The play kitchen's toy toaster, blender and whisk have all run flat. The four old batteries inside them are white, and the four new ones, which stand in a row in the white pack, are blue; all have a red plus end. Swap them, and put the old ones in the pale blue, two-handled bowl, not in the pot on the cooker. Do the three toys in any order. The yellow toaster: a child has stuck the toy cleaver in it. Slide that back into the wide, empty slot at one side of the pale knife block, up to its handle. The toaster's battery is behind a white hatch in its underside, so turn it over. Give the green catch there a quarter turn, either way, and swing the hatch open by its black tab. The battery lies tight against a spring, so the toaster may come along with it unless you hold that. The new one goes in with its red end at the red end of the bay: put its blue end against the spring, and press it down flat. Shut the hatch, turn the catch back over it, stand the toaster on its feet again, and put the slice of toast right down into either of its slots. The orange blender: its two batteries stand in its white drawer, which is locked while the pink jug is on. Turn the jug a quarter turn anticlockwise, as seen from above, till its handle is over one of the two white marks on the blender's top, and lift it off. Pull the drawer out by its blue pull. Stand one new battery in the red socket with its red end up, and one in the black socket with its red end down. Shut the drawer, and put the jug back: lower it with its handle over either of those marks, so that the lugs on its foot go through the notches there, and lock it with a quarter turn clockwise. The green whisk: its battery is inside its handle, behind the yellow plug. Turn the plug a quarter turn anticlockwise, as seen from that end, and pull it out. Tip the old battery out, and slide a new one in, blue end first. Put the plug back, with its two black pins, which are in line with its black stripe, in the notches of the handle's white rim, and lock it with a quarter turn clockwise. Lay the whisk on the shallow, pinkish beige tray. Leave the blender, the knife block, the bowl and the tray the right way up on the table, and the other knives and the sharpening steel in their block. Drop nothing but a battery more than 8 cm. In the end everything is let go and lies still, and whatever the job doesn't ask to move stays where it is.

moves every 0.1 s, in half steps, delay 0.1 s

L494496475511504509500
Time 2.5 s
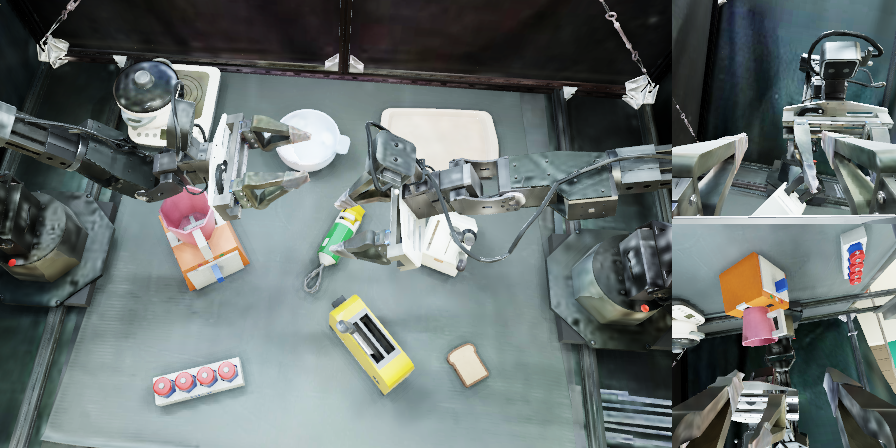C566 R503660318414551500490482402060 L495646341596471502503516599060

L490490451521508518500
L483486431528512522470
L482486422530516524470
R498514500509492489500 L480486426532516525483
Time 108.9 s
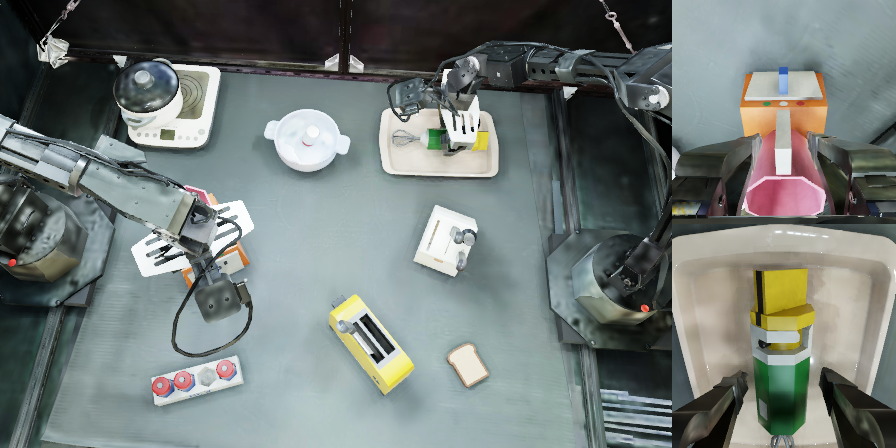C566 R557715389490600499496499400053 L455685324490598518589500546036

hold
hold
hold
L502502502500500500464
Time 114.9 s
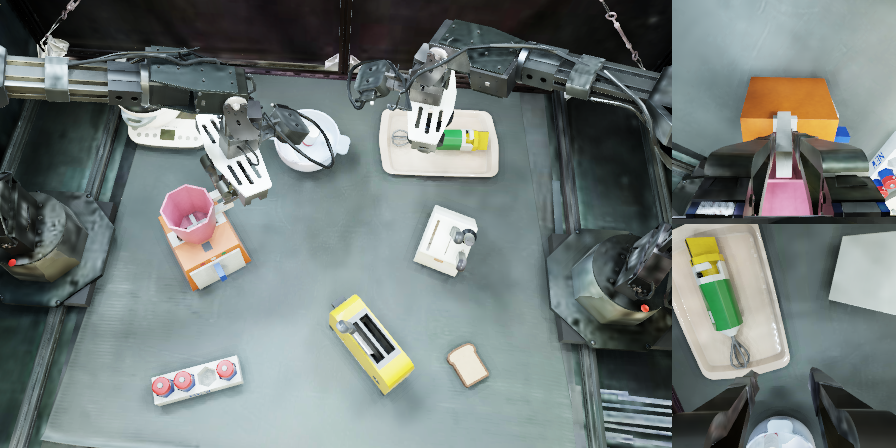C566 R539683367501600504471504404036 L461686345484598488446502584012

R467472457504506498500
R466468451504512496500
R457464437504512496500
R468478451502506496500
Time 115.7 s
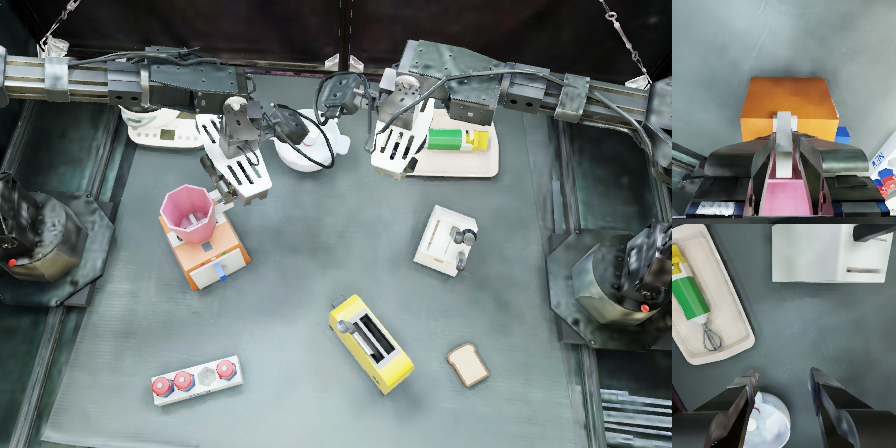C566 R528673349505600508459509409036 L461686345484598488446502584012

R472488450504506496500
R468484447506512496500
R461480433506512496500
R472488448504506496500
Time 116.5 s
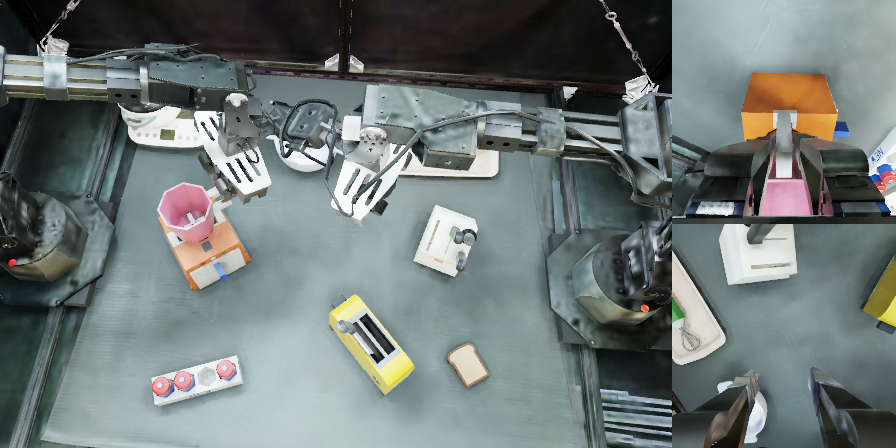C566 R518666330508599512447514416036 L460681345483598488445501584012

R476490446506506498500 L510444505501506490490
R474490442508512499500 L506448506501510492490
R469488427510514499500 L505442508501514492490
R478492444508506499500 L506454506501510492490
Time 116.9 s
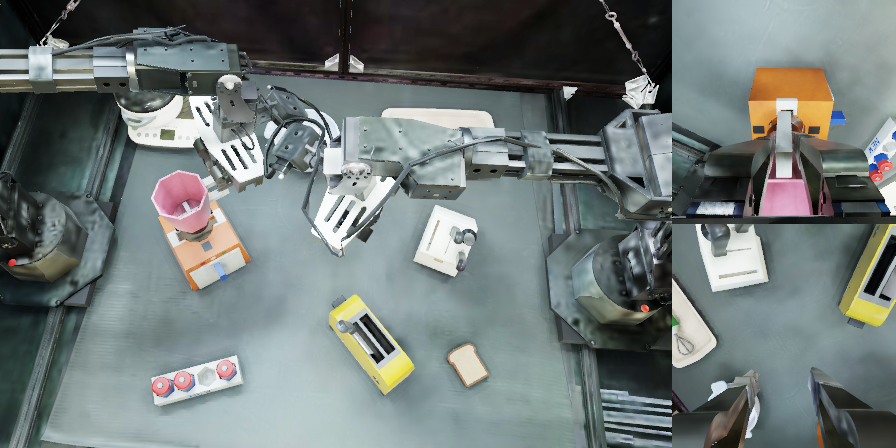C566 R514664322509599515443517420036 L460675346483598489448501585012

R480494442508508501500 L501468518502516494490
R479492438508514501500 L498476532504524494490
R474492424510516501500 L497478544504528494490
R482496442508508501500 L500478532502518494490
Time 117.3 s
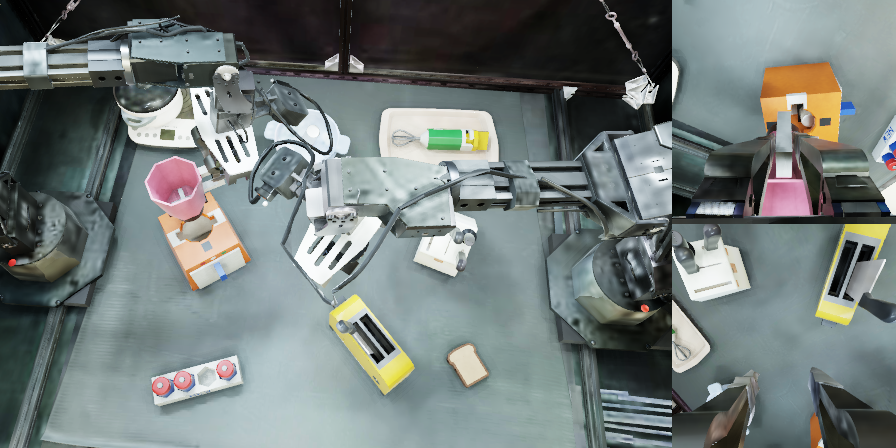C566 R510662310510598519436520426036 L459672350482598493460499592012

R484500441510508501500 L499488536500518496490
R483502437512514503500 L499500542500524500490
R480502422512518503500 L496508552502526502490
R486502441508510501500 L499506538502518500490
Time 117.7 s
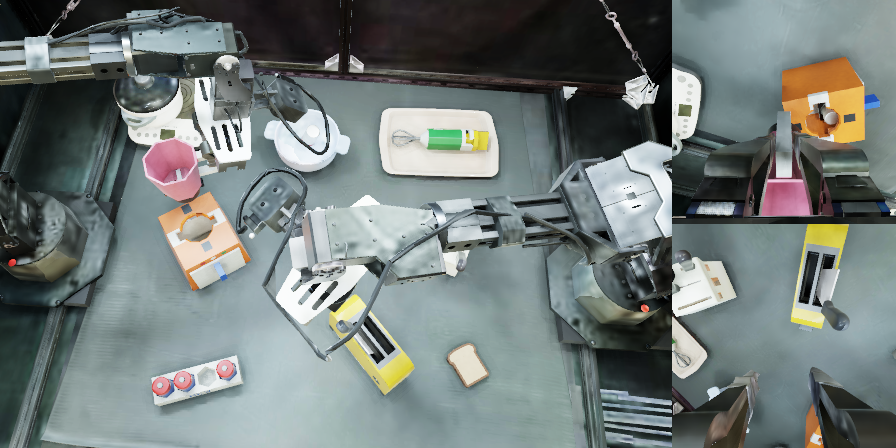C566 R507661301510597522431523432036 L457673355480598496471498596012

R490512443512516501500 L503524534500520500490
R486522441518526501500 L505544538498530500490
R488524445518522501500 L501544534498526502490
R499538466512510501500 L508552525498526498490
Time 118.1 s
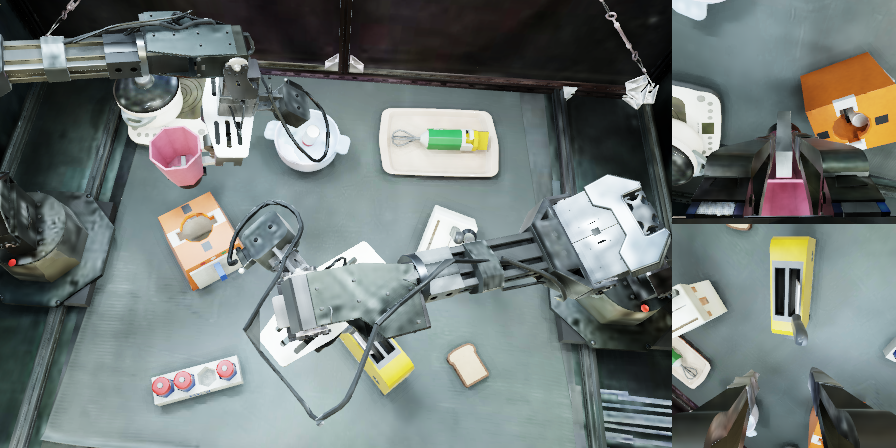C566 R504664289512595529422527443036 L458680362477597499488498599012

R504548494506506500500 L515558515496526498490
R507552513504506500500 L517560509496526498490
R507530515 L514540507498518498490
R505510510 L508534503498510498490
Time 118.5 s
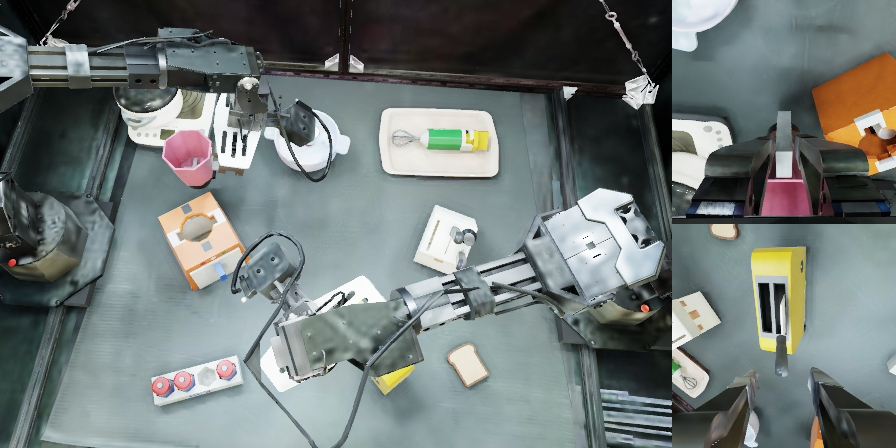C566 R505673288513594530421529446036 L460690364477597501501499600012

R506498506 L506528500498506496490
R506494504 L504528498498506496490
R504492504 L504522498
R504492504 L504518496
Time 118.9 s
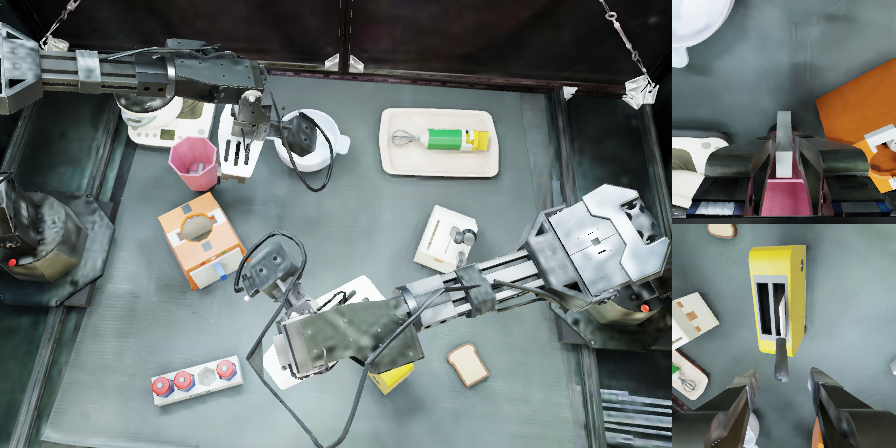C566 R505674288514594530421529446036 L460695365478598501504500600012

R504492504 L504514496
R504494504 L504512498
R502498504 L506512498
L504512496498504498490
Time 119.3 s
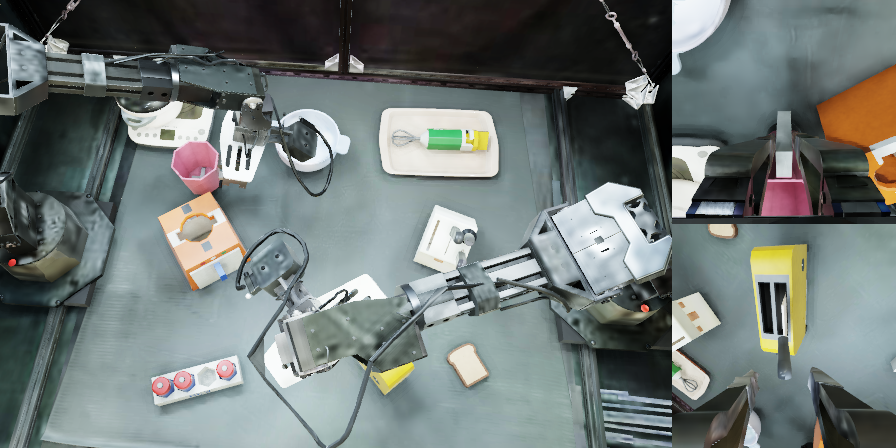C566 R505673289513594531421529446036 L460698365478598501504500600012

L504506496
L504500496
L504496496
L504496498
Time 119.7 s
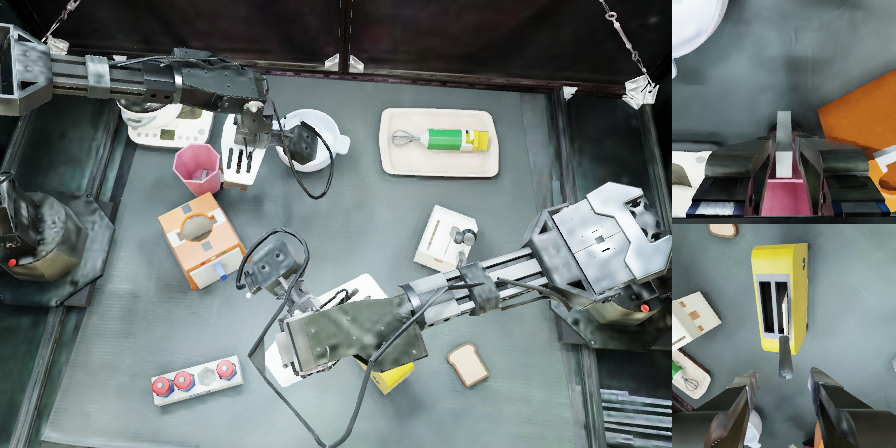C566 R505673289513594531420529447036 L460700365478598501505500600012

L502496498
L504496498
L502496498
L502496498
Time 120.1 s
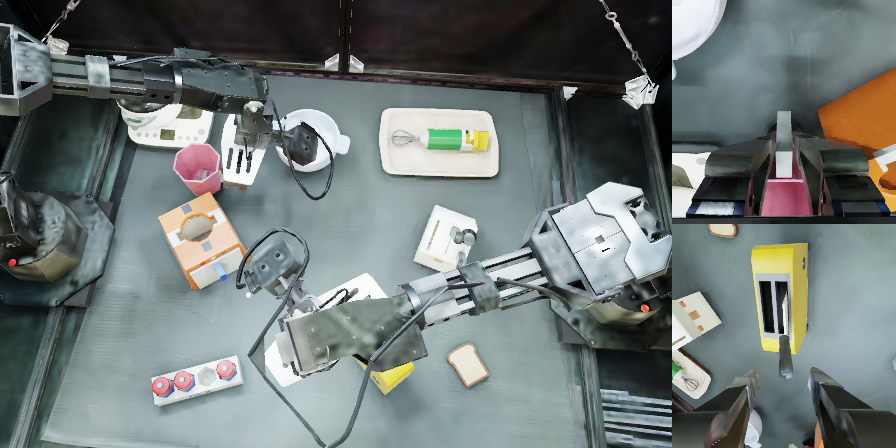C566 R505673289513594531420529447036 L461700364479598501505500600012

L502502498
L500508500
L500510500
L498514498500502500490
L498518498
L498516500
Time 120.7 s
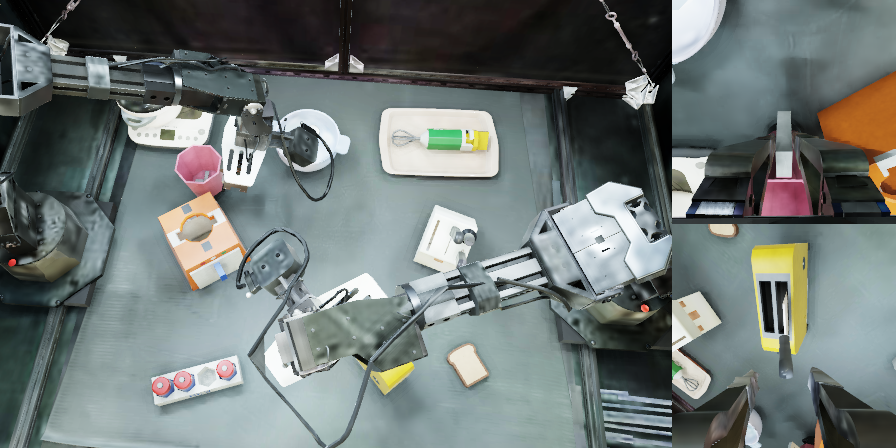C566 R505673289513594531420529447036 L461701364480598501506500600012

L498512498
L498510498
L498510500
L498510500
L496510500
L496508500
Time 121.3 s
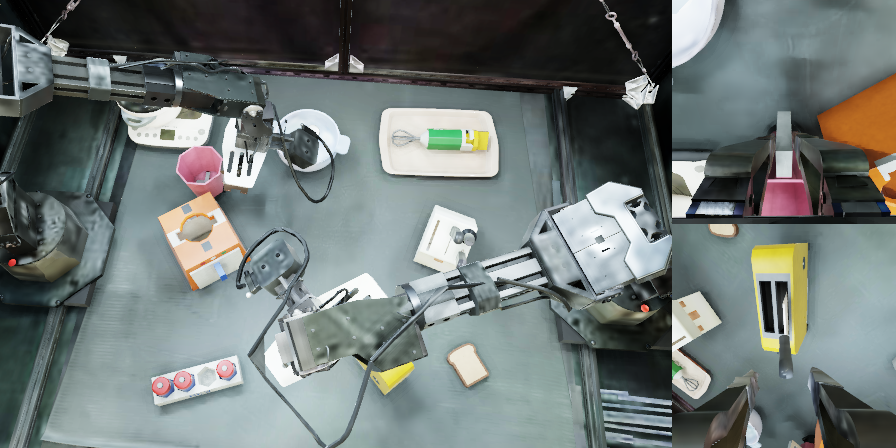C566 R505673289513594531420529447036 L461701364480598501507500600012

L500500500500500500490
hold
L500498500
hold
R502512504 L498500500500500500523
R504522506502500498500 L498498500500500500523
R504524506 L500498500500500500518
R502520506
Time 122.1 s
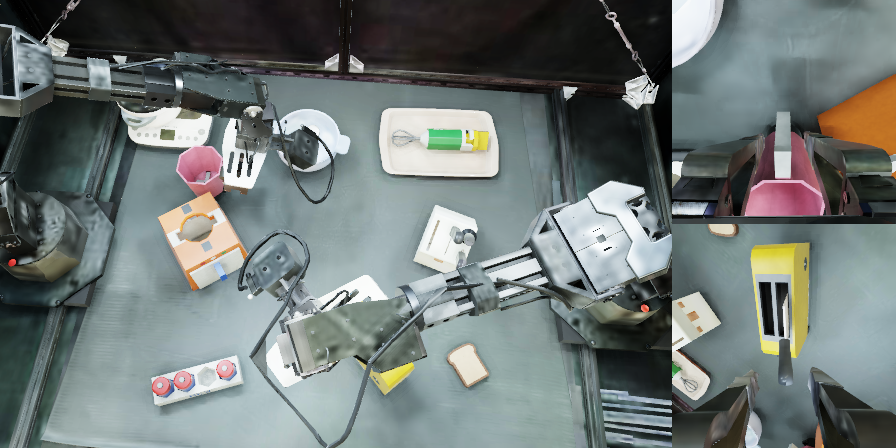C566 R506676290514594532421530447036 L461702364480598501507500600033

R502516506
R502514506
R501512508500504502500
R502514506
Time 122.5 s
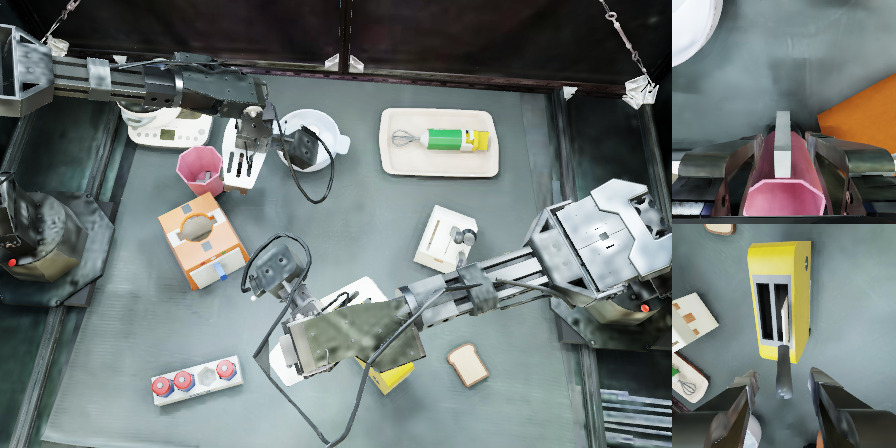C566 R506679291514594532421530447036 L461702364480598501507500600034

R502512504
R500506502
hold
hold
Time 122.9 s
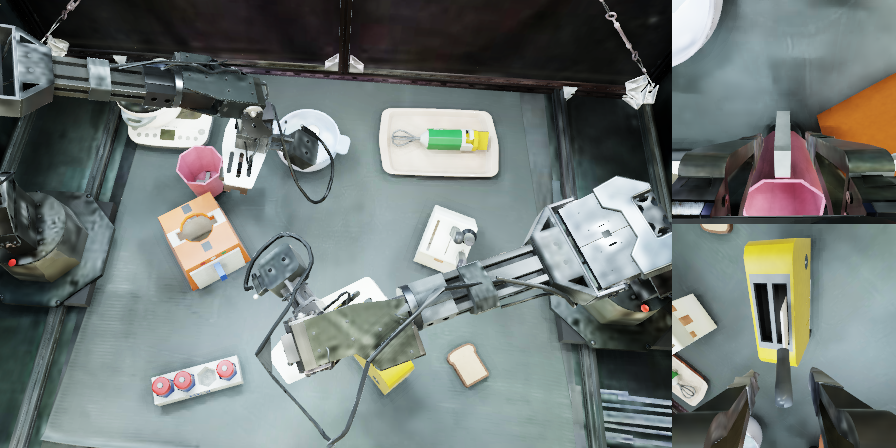C566 R506681291514594532420530448036 L461702364480598501507500600034

hold
R500498500500500500464
R502498500500500500464
R500498502500500500478
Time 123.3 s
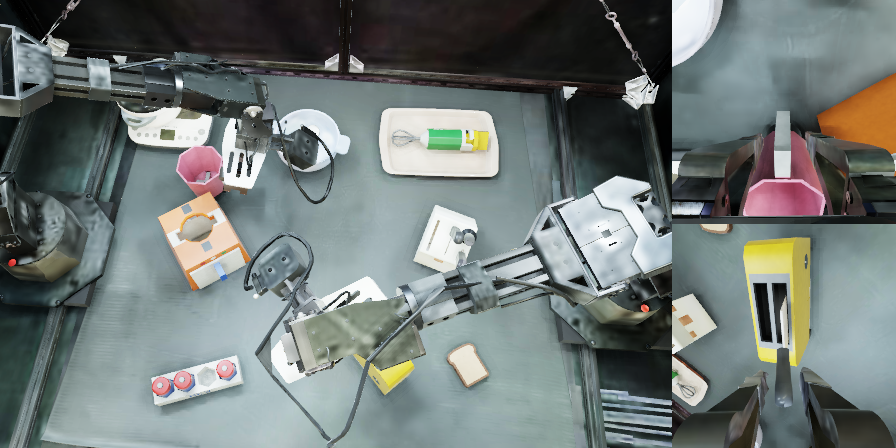C566 R506681291514594532420530448017 L461702364480598501507500600034

R500500500500500500490
R500500498500500500490
R500500500500500500490
R490478495 L504470500
R481456491500498498490 L506440502500500496500
R479440482 L506426498502504496500
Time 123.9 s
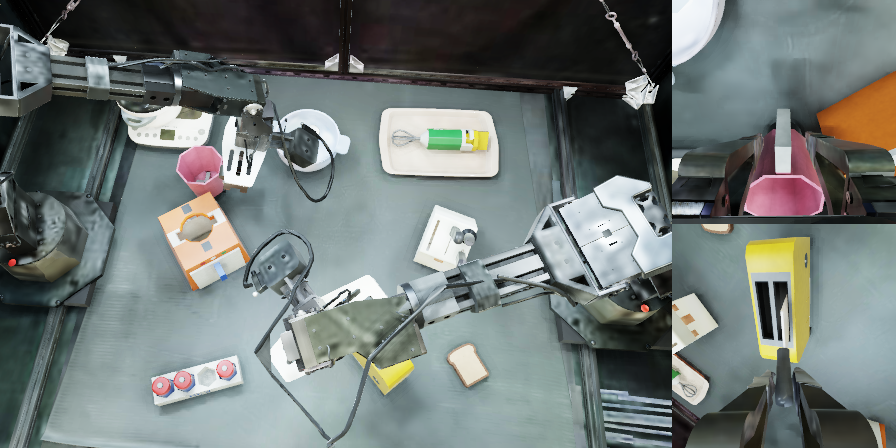C566 R505676291514594532420529448011 L461697364480598501507500600034

R482438475 L504428494500506496500
R501446488512510505490 L496454478500518500500
R520456498521524510490 L489474463500530502500
R530470506527530512490 L488492449500536502500
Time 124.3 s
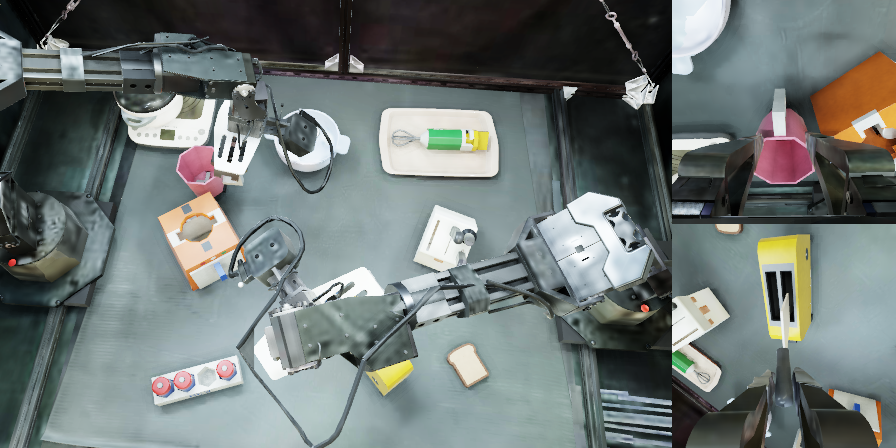C566 R504667290514592536416531456011 L461687361483598503517499599034

R537470513527532512490 L486500441500538502500
R541478521527534510490 L485506439498536504500
R540484527529534508490 L485510439498536504500
R542486529529534508490 L483514437500536502500
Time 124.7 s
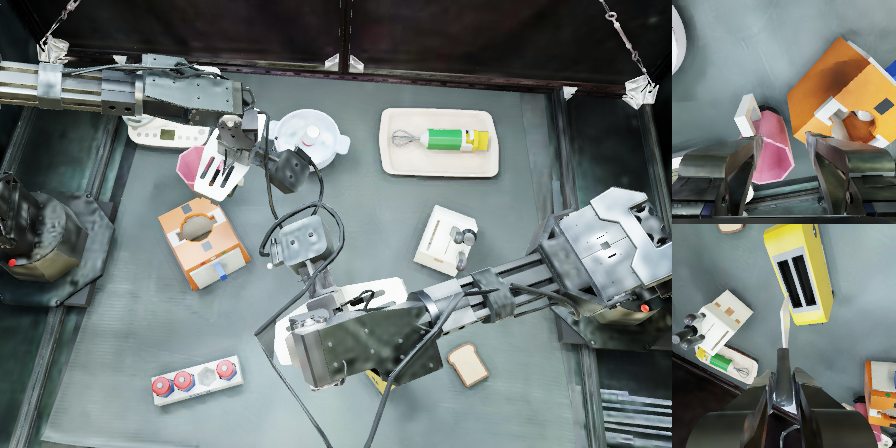C566 R510662295517586547406529481011 L460687350484598507539500592034

R544486529529534508490 L483514437500536502500
R546486532529534510490 L481516436500538502500
R546488534531534508490 L479516436498538502500
R548490532531532508490 L483516435498538500500
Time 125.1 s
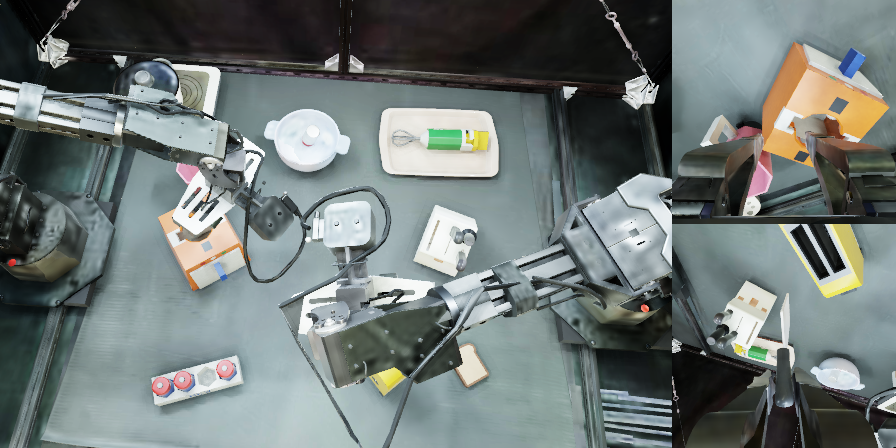C566 R516660301523580556403524505011 L459687340486599509557500582034

R550492530531530508490 L485516433498538500500
R550496530531530508490 L493514431498536500500
R548498532531530508490 L499512432498536500500
R531500520522518504490 L499512458500524502500
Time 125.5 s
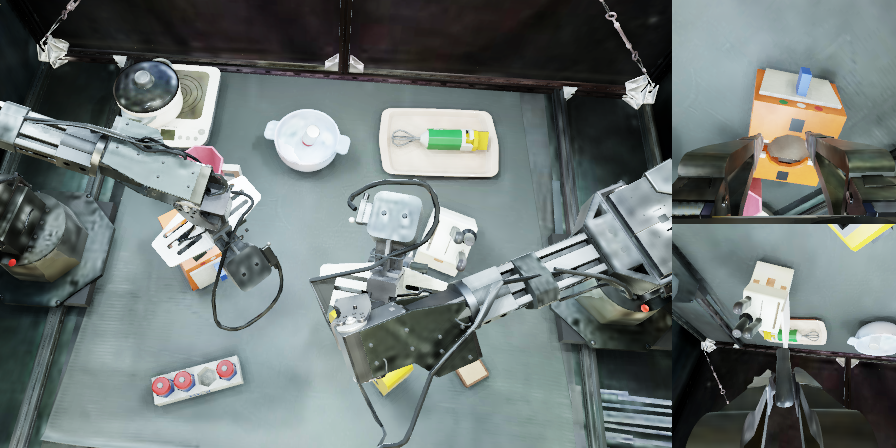C566 R524658308530571564405514529011 L458688328491599511575500566034

R531504520522518504490 L505520464500524502500
R532508523524522506490 L509526467498526502500
R527508518520518506490 L508524471498522502500
R517514517514510501490 L503530484500510502500
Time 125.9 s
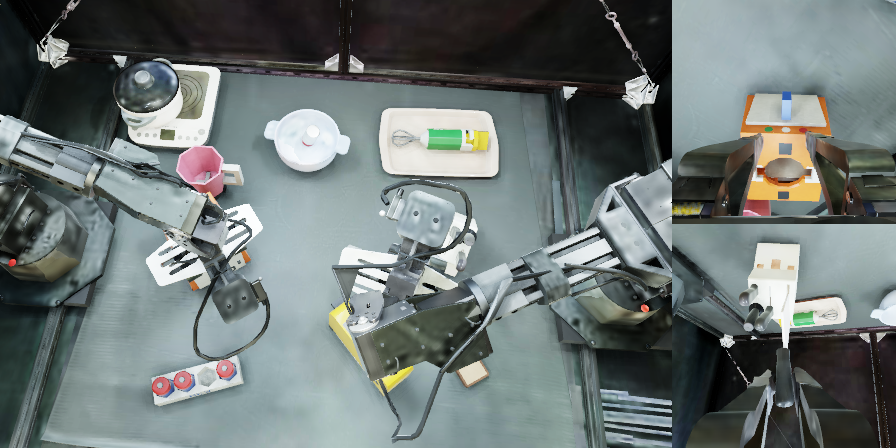C566 R530658312535563569410503543011 L459690320494599511586499551034

R513520515510506499490 L498536498
R509522515508506499490 L494540504
R507520515506504498490 L491536507
R505518512 L492534505
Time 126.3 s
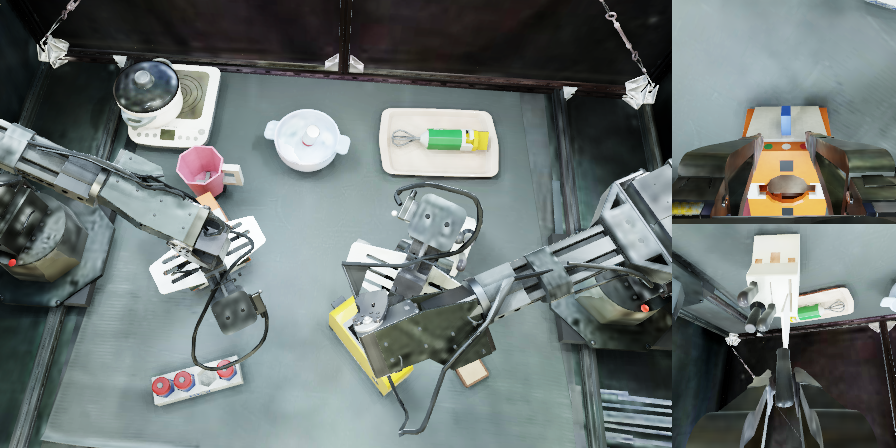C566 R532660314537561570411500546011 L460693319495599511587499550034

R505518512504502496490 L492532505
R505518510504504498490 L491532507
R507518511504504498490 L491532507
R506514506 L491526507
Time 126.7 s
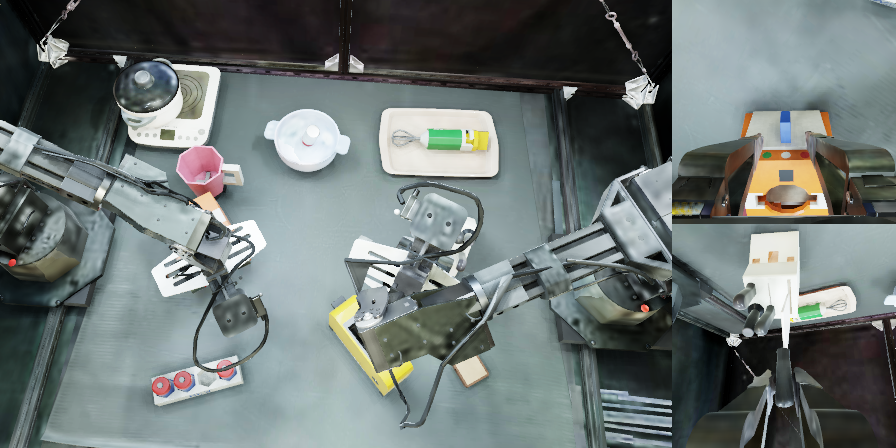C566 R533663316538560571412498548011 L460697319495599511587499550034

R504510504 L489520507
R502506502 L489516507
R502506502 L491514507
R502506502 L491514507
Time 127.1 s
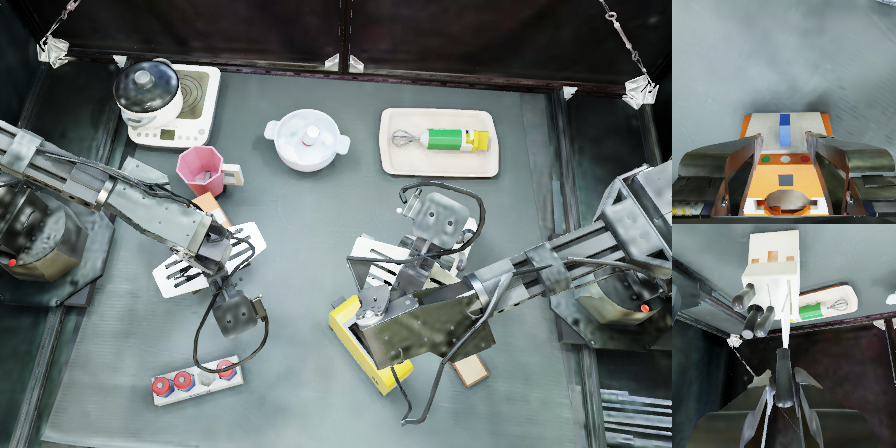C566 R533663317538560571412498548011 L460698319495599511587499550034

R500506502 L491514507
R500506500 L494512506
R500506500 L498506504
R500506500 L498504504
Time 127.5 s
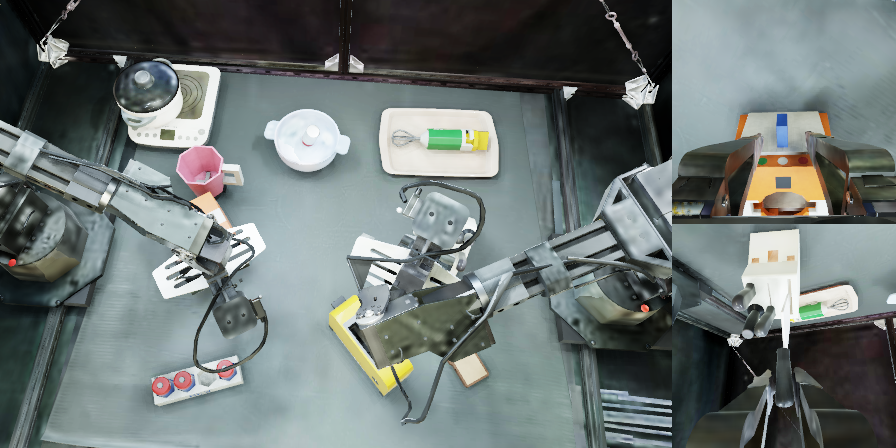C566 R533663317538560571413498548011 L459699320493599511587500550034

R500506500
hold
hold
hold
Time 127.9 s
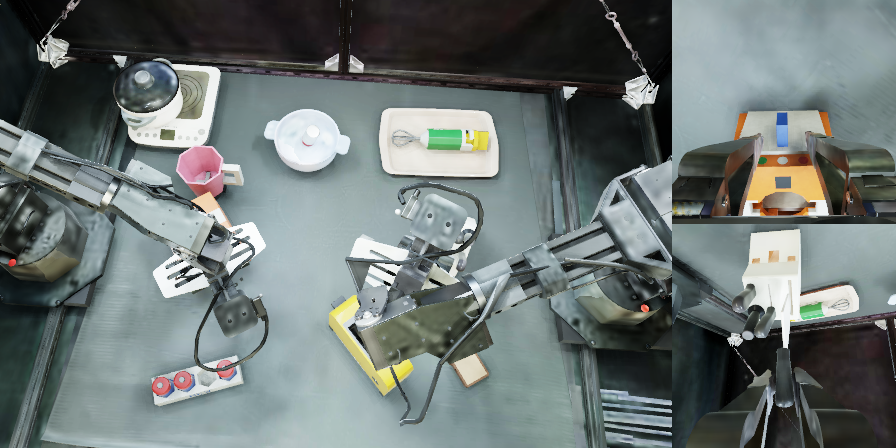C566 R533664317539559571413499548011 L459699320493599511586500550034

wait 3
L502508502
L500518502
L500522504
L498520504
L498518504
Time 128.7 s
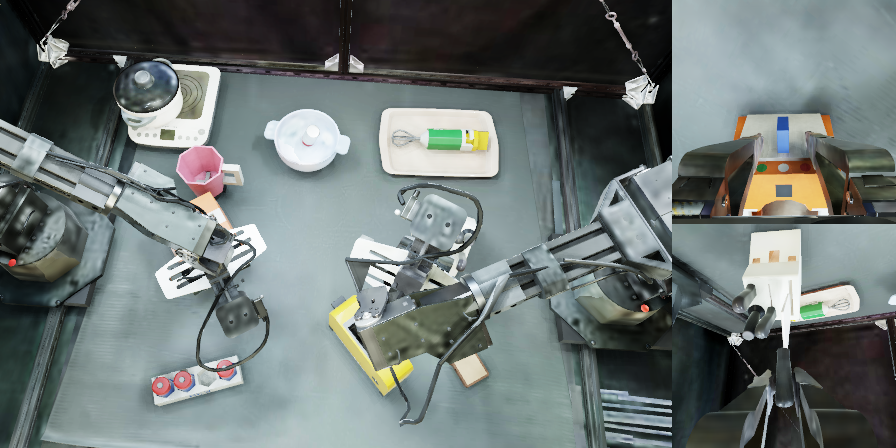C566 R533664317539559571413499548011 L459702321493599511586500551034

L500518504
L500518504
L498514502
L500508502
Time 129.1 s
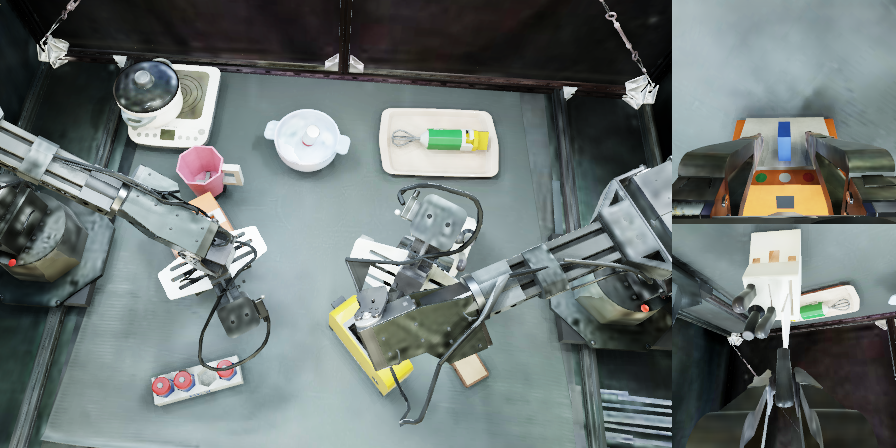C566 R533664317539559571413499548011 L459705321493599511586500551034

hold
hold
hold
hold
L500500500500502500467
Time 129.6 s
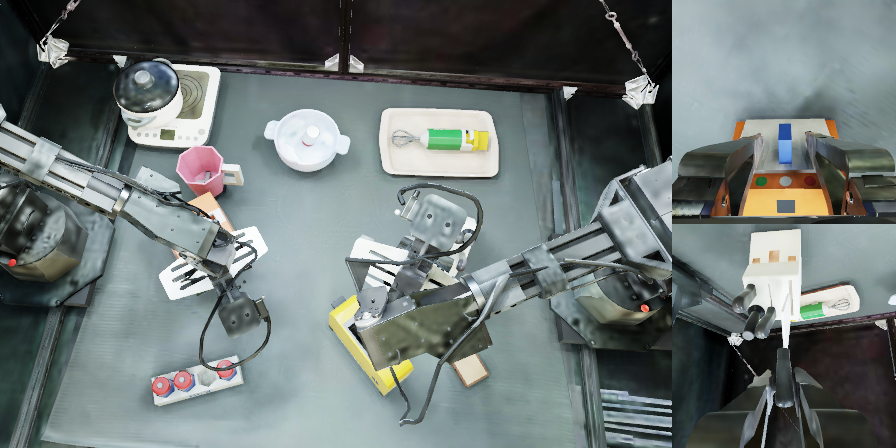C566 R533664317539559571413499549011 L459706321493599511586500551034

L498500500500502500467
L498500500500502500481
L500500500500502500491
L500500500500502500491
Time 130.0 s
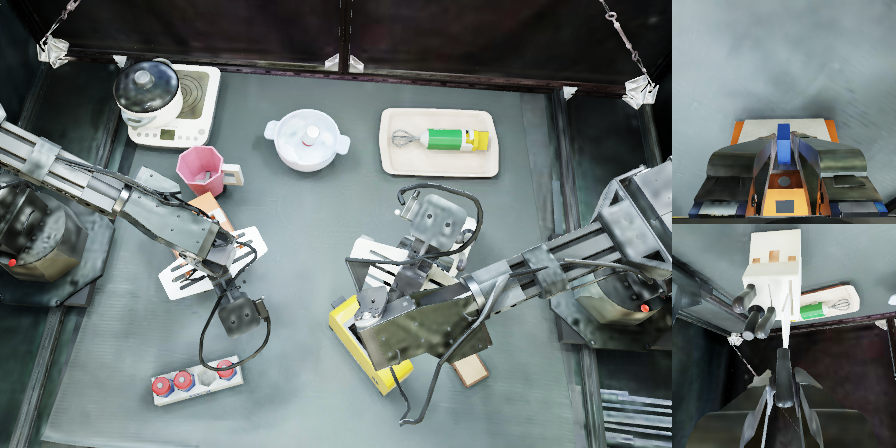C566 R533664317539559571413499549011 L459706321493599511586500551010

L500500500500502500491
L516496475
L532494450500502498491
L536494443
L539494435
L539494435
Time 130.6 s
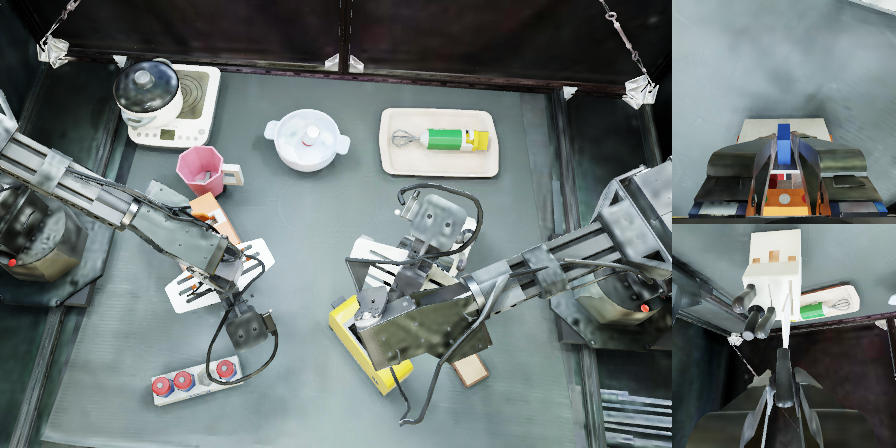C566 R533664317539559571413499549011 L462706316492599512586501551010

L532494444
L530492450
L528494454
L525494458
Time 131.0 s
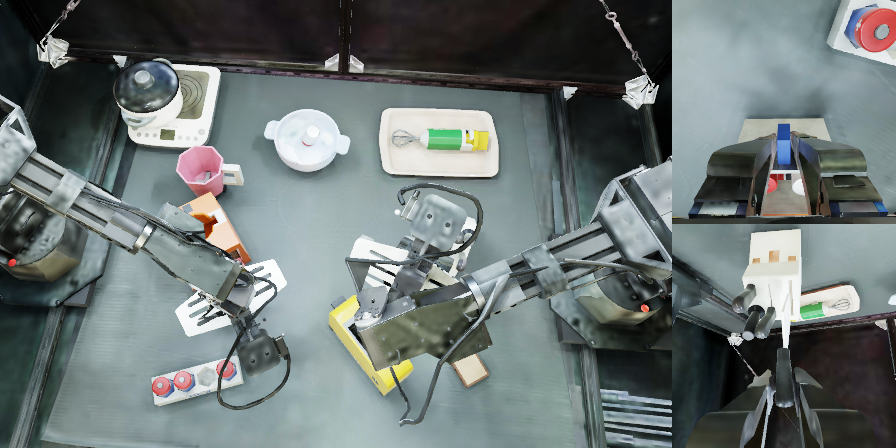C566 R533664317539559571413499549011 L466706308492599512586500550010

L521494463
L519492467
L516494469
L514492475
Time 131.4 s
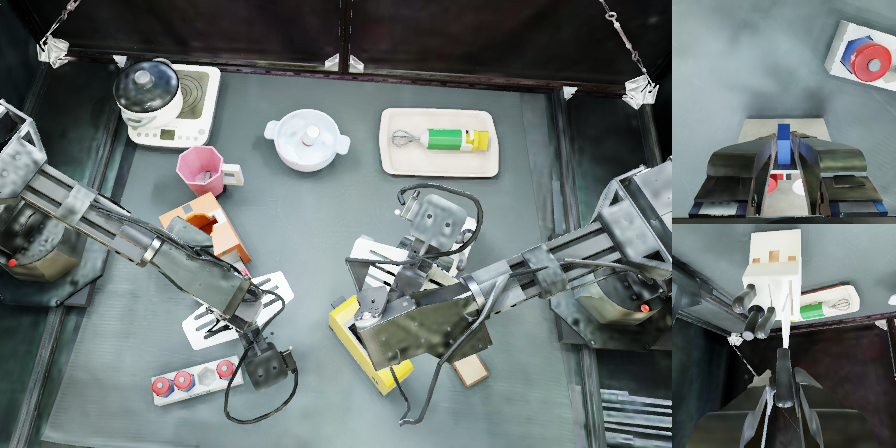C566 R533664317539559571413499549011 L469706304492599512586501551010

L509492481
L509494485
L507496490
L504498496
